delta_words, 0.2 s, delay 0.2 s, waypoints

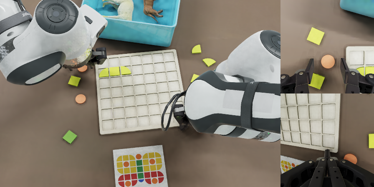R 102 841 349, -36 93 -1, 93 36 11, 0. L -151 840 512, -3 96 29, 99 0 11, 50. Camera 860, 0 89 46, 100 0 0

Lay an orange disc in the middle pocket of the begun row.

R left 2 down 9 near 1 tipnear 1 L down 5 away 2 tipaway 0 close 1
